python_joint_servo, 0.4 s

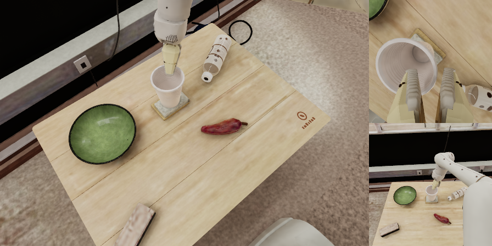R joints -2 54 42 50 -22 81 -11, 687 -74 154, -6 15 -99, 65 -74 -15, 39. Camera 288 200 705, 36 -29 -89, -65 -76 -1
arm.servo_j([-0.037, 0.939, 0.727, 0.879, -0.379, 1.418, -0.198])
arm.gripper.move(0.039)

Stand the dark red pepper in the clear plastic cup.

arm.servo_j([-0.465, 0.842, 1.003, 1.265, -0.345, 1.023, -0.457])
arm.gripper.move(0.057)
